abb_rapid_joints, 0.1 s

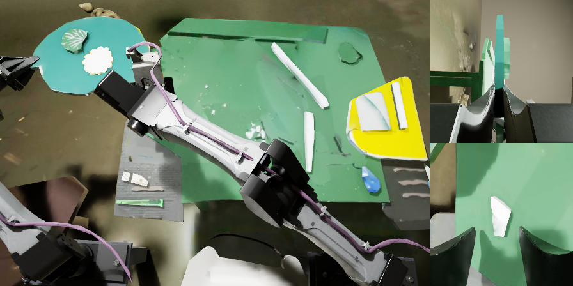R joints 59 155 143 -50 29 41, 364 168 18, 63 10 -77, 17 -98 2, 51. L joints 42 150 87 55 77 -83, 479 507 42, 81 -58 -3, 4 0 100, 9. Camera 57 -5 714, 31 4 -95, 5 -100 -3
T_ROB_R: MoveAbsJ [58.7,154.9,143.3,-50.3,28.9,40.9], vmax, fine, tool0;
T_ROB_R: g_MoveTo 50.7;
T_ROB_L: MoveAbsJ [41.8,149.6,86.6,55.3,77.3,-83.4], vmax, fine, tool0;
T_ROB_L: g_MoveTo 8.8;

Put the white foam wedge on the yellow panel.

T_ROB_R: MoveAbsJ [58.0,155.8,143.6,-49.2,29.7,40.5], vmax, fine, tool0;
T_ROB_R: g_MoveTo 51.2;
T_ROB_L: g_MoveTo 0.0;
